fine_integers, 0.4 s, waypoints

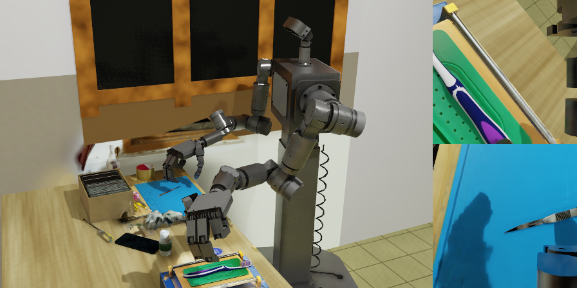R 454 -82 68, -9 26 -96, -100 1 10, 67, tips -59 -54 144, -78 -131 143, -54 -150 141, -6 -90 63. L 439 695 198, 0 11 -99, -7 99 11, 36, tips -57 86 125, -61 126 120, -38 153 127, -11 105 33. Camera 530 1773 889, -10 -93 -34, -99 11 0
45384,-8224,6766,-21014,21466,3809,6745,-5861,-5376,14413,-7754,-13074,14311,-5378,-14990,14119,-579,-8998,6323,43895,69543,19781,-1061,31346,1689,3579,-5701,8577,12536,-6072,12596,12022,-3849,15255,12691,-1100,10482,3278

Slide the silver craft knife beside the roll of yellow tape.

43350,-8086,5954,-21624,20764,4233,6963,-5880,-5386,14413,-7754,-13075,14311,-5377,-14987,14118,-571,-9018,6392,43906,69540,19773,-1050,31363,1706,3726,-5695,8587,12523,-6054,12549,11997,-3828,15206,12677,-1115,10484,3230
